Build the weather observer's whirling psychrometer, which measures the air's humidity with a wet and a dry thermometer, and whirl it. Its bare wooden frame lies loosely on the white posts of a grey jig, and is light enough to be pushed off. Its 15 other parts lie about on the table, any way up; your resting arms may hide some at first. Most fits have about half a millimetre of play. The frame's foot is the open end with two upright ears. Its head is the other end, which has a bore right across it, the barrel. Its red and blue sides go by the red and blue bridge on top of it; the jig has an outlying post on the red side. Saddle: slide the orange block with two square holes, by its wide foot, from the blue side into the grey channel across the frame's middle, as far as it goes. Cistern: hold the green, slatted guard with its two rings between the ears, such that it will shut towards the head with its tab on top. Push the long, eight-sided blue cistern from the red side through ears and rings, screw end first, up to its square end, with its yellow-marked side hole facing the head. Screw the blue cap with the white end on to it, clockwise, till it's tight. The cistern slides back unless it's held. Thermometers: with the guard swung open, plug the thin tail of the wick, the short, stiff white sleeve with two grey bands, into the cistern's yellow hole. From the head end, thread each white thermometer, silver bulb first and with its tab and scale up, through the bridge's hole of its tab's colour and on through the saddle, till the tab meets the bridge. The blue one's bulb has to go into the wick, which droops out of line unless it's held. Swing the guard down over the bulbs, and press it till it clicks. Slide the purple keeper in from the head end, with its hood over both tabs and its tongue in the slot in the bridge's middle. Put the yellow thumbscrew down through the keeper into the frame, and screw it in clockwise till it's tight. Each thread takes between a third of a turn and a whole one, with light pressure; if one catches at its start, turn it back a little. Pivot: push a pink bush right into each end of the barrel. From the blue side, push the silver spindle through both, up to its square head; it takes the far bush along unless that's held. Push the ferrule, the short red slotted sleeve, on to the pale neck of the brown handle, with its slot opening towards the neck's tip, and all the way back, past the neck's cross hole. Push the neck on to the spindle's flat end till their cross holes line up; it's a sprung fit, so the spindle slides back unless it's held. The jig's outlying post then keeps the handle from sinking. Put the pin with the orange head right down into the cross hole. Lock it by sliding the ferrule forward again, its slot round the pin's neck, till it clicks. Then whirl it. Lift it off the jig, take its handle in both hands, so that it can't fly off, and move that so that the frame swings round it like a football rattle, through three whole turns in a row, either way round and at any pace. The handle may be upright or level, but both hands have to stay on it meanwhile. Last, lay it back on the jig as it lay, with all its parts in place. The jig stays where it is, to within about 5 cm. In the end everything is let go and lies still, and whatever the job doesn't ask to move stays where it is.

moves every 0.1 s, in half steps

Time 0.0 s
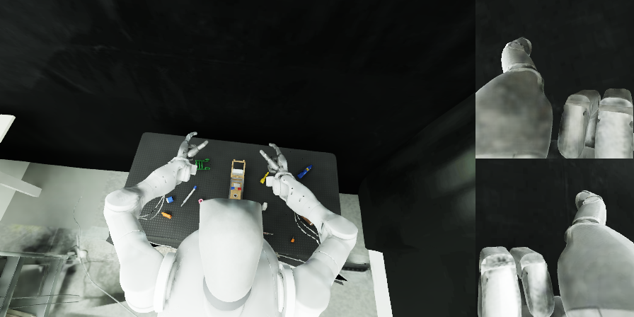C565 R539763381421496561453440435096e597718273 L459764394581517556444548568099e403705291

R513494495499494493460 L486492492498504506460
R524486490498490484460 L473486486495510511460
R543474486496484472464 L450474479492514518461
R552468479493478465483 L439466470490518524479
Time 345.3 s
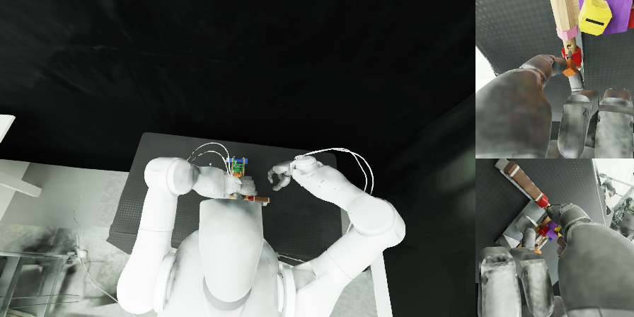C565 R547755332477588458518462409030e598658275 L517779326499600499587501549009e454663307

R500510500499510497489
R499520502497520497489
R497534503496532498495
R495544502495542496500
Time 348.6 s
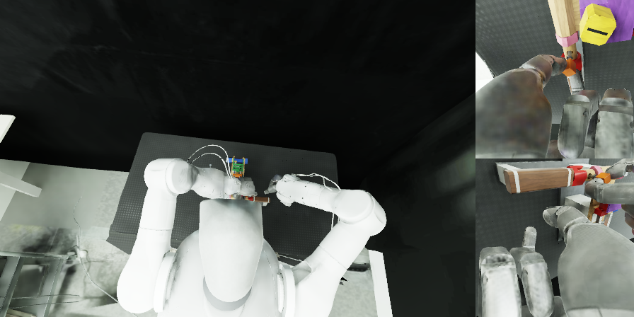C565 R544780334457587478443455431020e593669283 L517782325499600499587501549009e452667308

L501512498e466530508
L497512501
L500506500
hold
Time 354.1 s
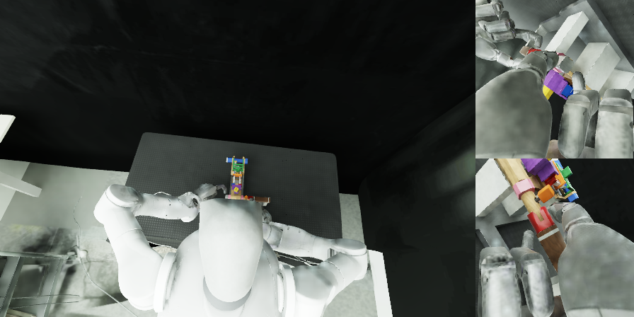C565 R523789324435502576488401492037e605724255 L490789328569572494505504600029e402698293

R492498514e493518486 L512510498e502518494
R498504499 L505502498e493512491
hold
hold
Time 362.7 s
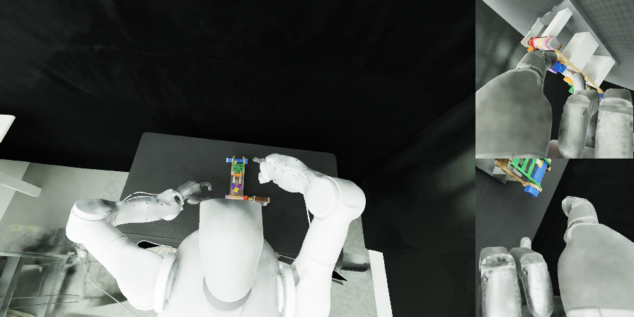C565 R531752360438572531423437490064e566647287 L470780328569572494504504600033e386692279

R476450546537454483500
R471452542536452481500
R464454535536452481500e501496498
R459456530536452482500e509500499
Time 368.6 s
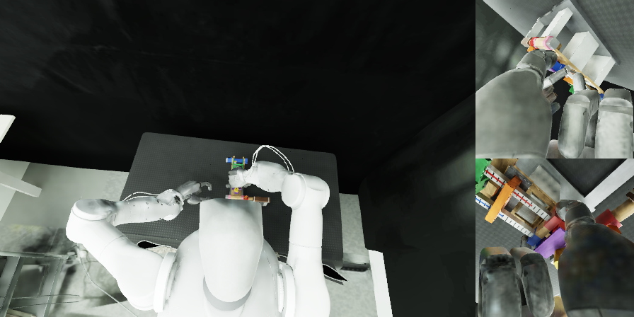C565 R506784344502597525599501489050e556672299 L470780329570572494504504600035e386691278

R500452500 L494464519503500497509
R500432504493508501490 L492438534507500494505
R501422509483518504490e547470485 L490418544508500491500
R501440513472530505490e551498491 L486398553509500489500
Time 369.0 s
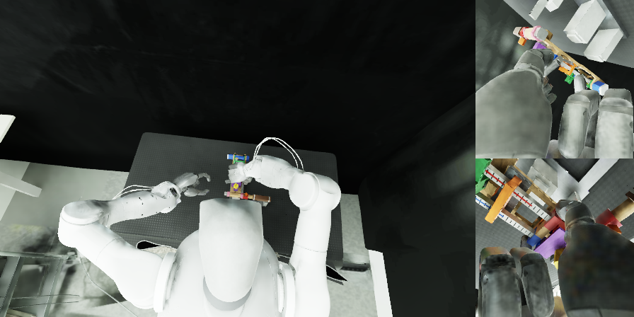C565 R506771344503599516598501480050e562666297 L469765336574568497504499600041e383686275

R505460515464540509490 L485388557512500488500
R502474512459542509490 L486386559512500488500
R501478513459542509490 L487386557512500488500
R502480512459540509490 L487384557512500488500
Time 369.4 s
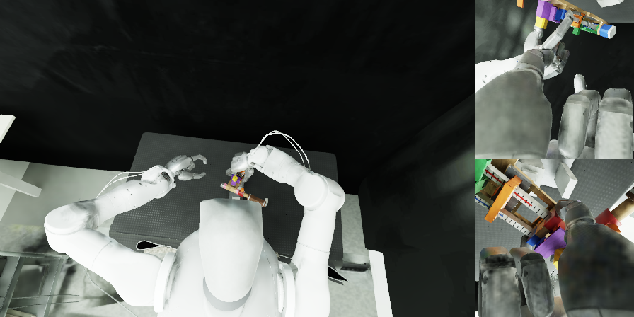C565 R506765347497599485587496451050e566671297 L466741348580560502504490599041e380681271

R501480513459542509490 L484384558511502489500
R501482513459542509490 L486384559511502489500
R502482512459542509490e519536501 L487384557512500488500
R502480512459542509490e522538500 L487396551511500489500
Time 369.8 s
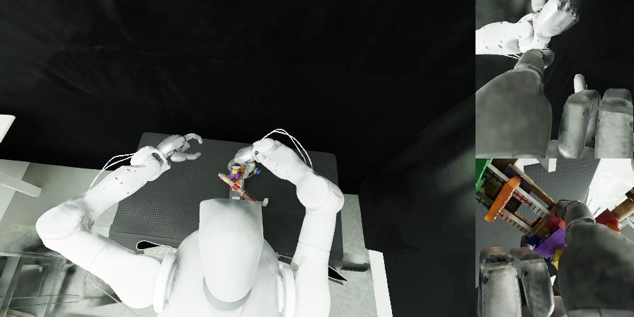C565 R507761349482589459569481430050e569677297 L463716361585553506504482598041e380677270

R503482514459542509490 L489408545510500491500e508478512
R503482514457542508490 L495436533508500492500e508480512
R502482512457542508490 L498456521504502495500
R502480512459542509490 L497474512503502499500
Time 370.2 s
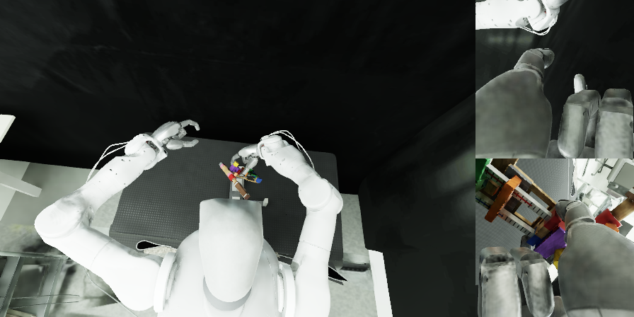C565 R507757351461571442546461420050e572682297 L462704367587549508503477597041e381674272

R503480514459542509490e525530493 L499482508503500499500
R503482514459542509490e525530491 L500492504
R503484512457542508490
R503480512459542509490
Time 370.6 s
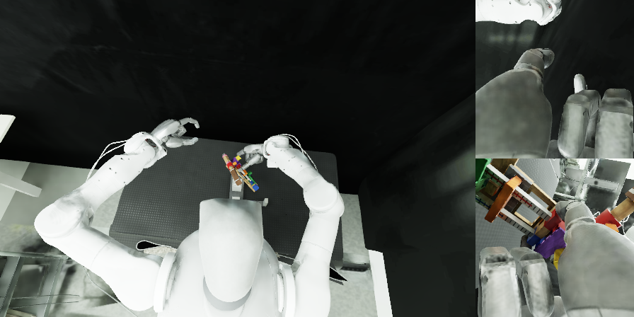C565 R507753354438549439524438425050e576687296 L462702368587548509503476597041e381674272

R503480512460542507490
R503480512460542507490
R502480512459540509490
R503480514459542509490
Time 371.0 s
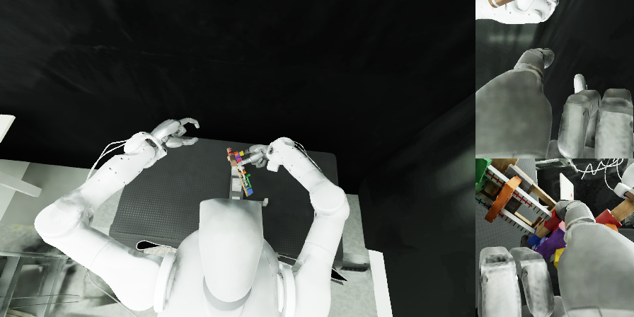C565 R507749356418528450507418443050e581687294 L462702368587548509503477597041e381674272

R503480514459542509490
R505480513459542509490
R503480512457542508490
R503482512466534508490
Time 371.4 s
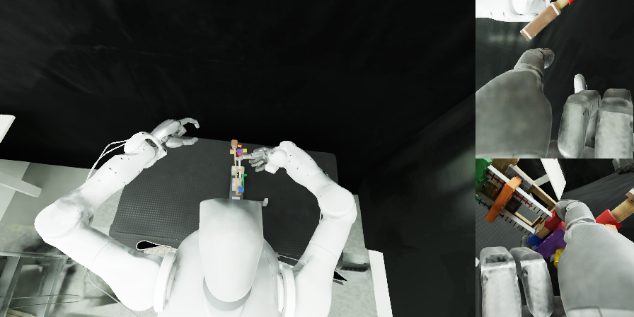C565 R508745359405510472499405470050e586686291 L462702368587548509503477597041e381674272

R502486510474528504490e506474496
R502492505486516503490e498476499
R501494503
hold
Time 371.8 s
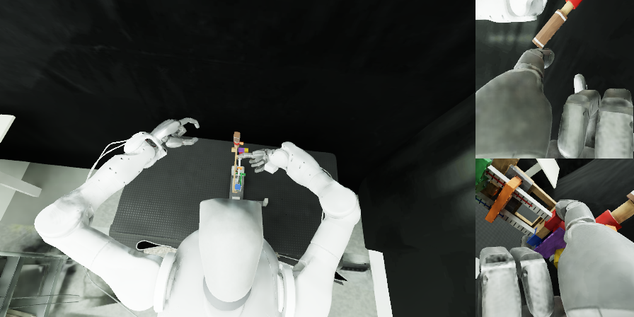C565 R508744360402507480498402478050e586683291 L462702368587548509503477597041e382674273

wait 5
L519506501
L540510502
L572518500
L593522500
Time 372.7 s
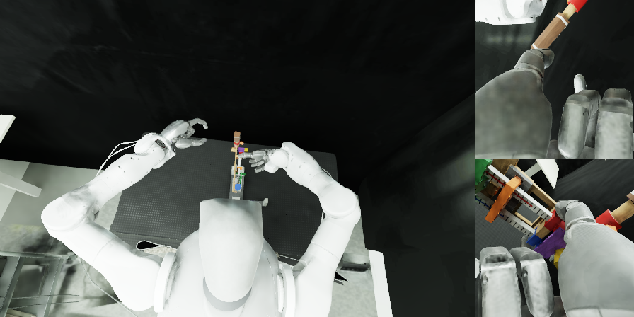C565 R508744360402506480498402478050e586683291 L473704368587548509503476597041e385674278

L610530501
L618534502
L586530502
L549524501
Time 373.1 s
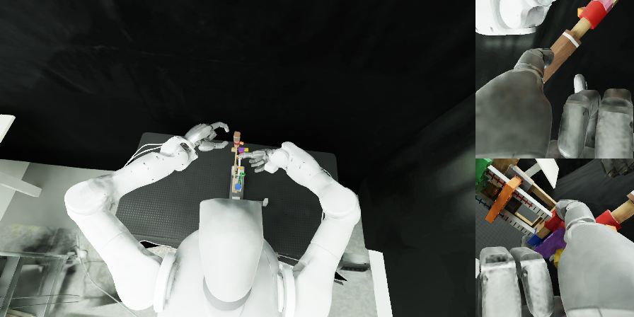C565 R508744360402506480498402478050e586683291 L493710369587548509503477597041e393675288

L521512502
L507504499
hold
hold
L506504500
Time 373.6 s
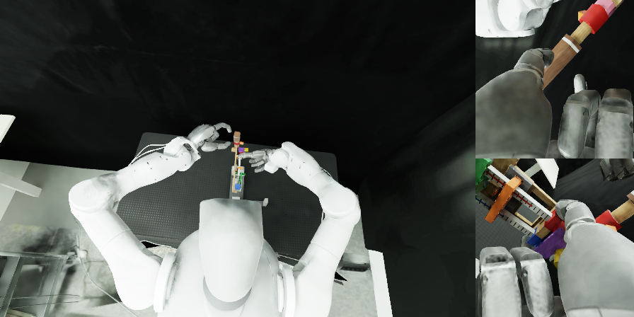C565 R508744360402506480498402478050e586683291 L495711369587548509503477597041e395676290

L512510503
L516512503
L516510503
L519512501
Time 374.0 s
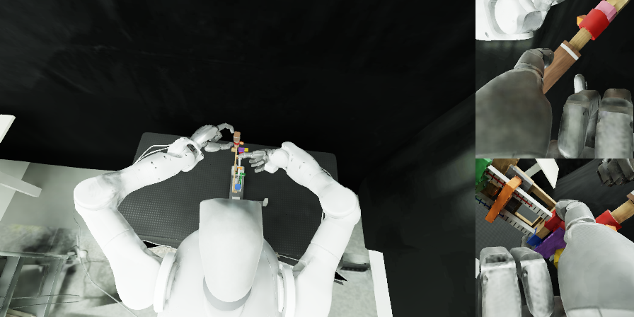C565 R508744360402506480498402478050e586683291 L498714370587548509503477597041e398677292

L523514501
L526516500
L527516503
L514508502
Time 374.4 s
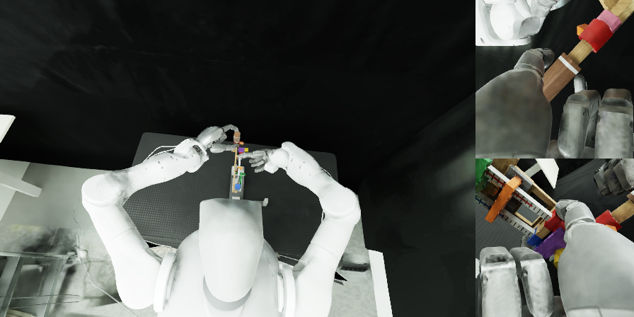C565 R508744360402506480498402478050e586683291 L502716370587548509503477597041e401678295

L504502500
hold
hold
L503498499500500500484
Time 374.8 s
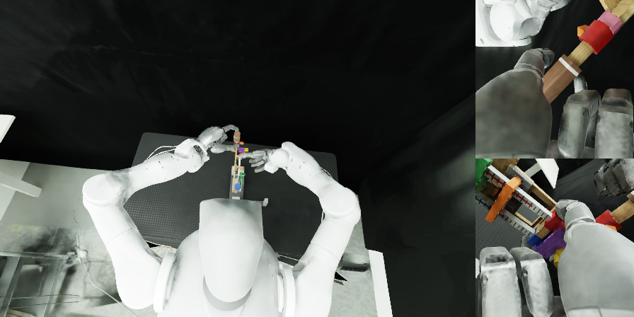C565 R508744360402506480498402478050e586683291 L503717370587548509503477597041e401678295

L506496500500500500484
L506496500500502500489
L504496500
L503498499500500500477
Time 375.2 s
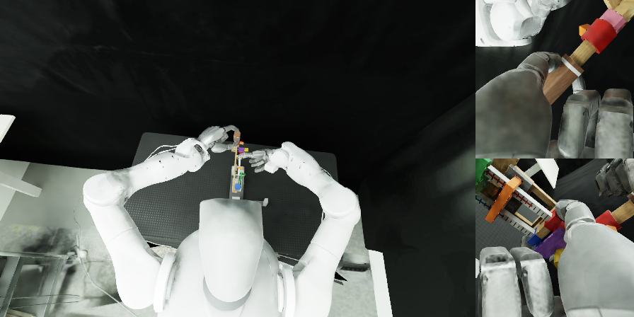C565 R508744360402506480498402478050e586683291 L504716370587548508504477597022e402678295

L501498498500500500478
L500498500500500500482
L500500500500500500482
L500500500500500500482
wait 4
R500500500500500500514
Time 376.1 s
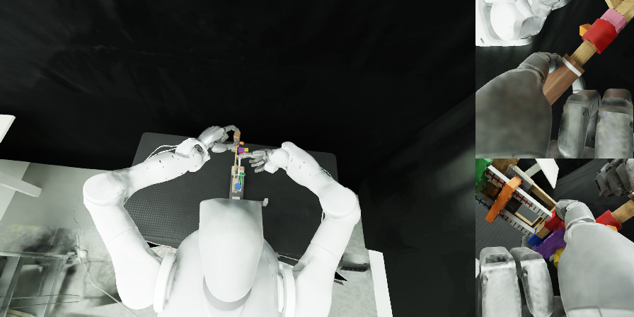C565 R508744360402506480498402478050e586683291 L504716370587548508504477597021e402678296

R498500499500500500506
R499498497500500500525
R500498496500500500519e492480503
R500500496500500500510e490478504
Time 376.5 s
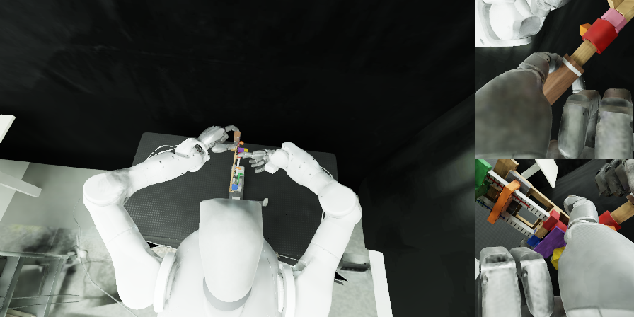C565 R508743359402506481498402479069e586681291 L504716370587549508504477597021e402678296

R497500497
hold
hold
hold
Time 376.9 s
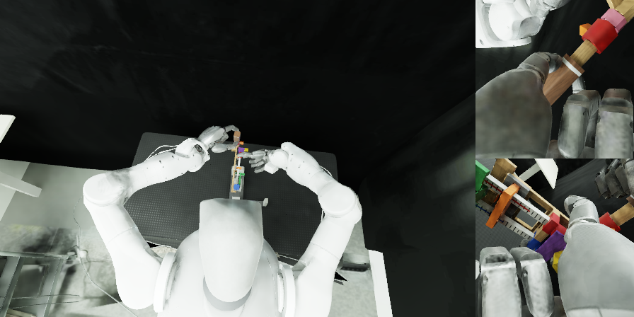C565 R508743359402506480498402478070e585680291 L504716370587549508504477597021e402678296

hold
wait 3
R523498503
R544496508
R561476510516502498474
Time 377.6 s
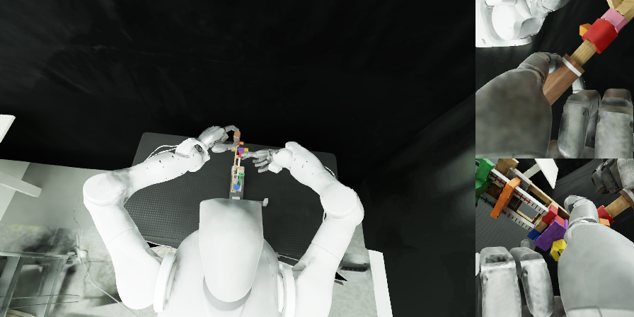C565 R514742360402507480498403476063e588679289 L504716370587549508504477597021e402678296

R565458506531502498474
R558440507546502498490e546454459
R546432504558502496500e545454454
R533426503562504496500
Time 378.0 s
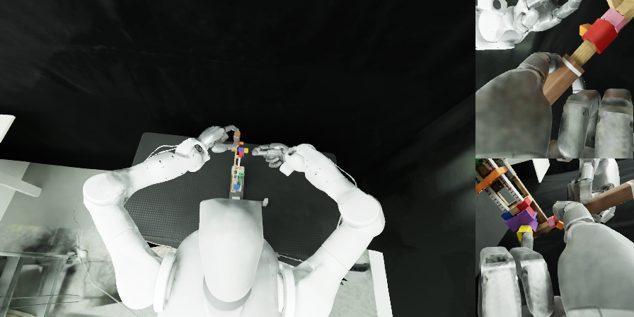C565 R524730361402516485496418443043e597672281 L504716370587549508504477597021e402678296

R529428504564504499500
R520430504564504497500
R514432504564504497500
R505432504564504497500
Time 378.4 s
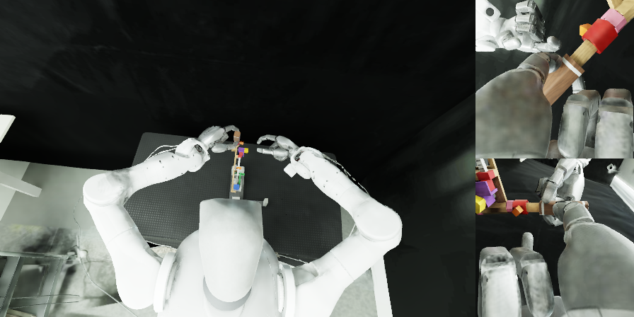C565 R527715361403522497492455411043e604669273 L504716370587549508504477597021e402678296

R498436504565504495500
R488438503567502496500
R481442505566502498500
R460454507560504497500
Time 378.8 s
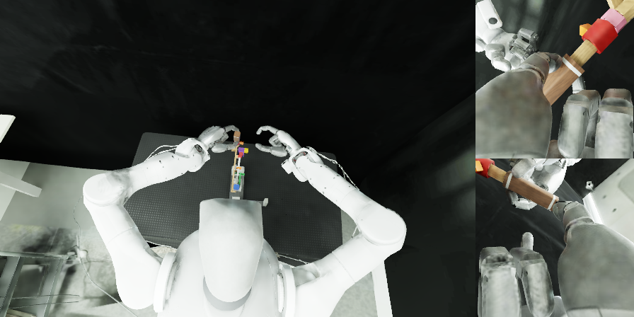C565 R524703363403523511489503401043e605669272 L504716370587549508504477597021e402678296

R440464507555504497500
R441486506529500497500e486530529
R451506508507498499500e491534522
R478510506
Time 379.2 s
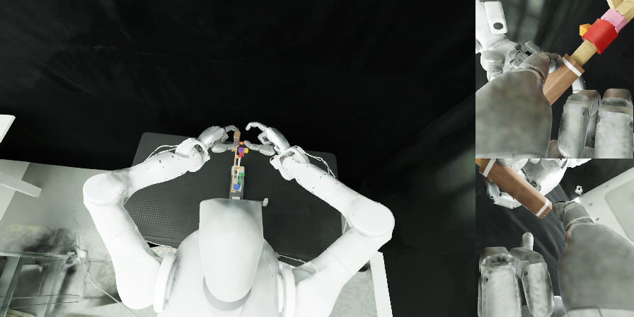C565 R513700364404521516489522403043e602673277 L504716370587549508504477597021e402678296

R494504500
hold
hold
R493502501499506502500
R486504503499512502500
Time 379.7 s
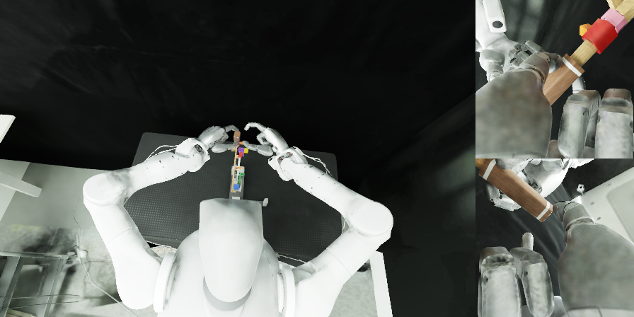C565 R512701364404521519486522403043e602674277 L504716370587549508504477597021e402678296

R482506501499514502500
R483506499501512503500
R478506501499506502500e493518510
R474506506e490520513
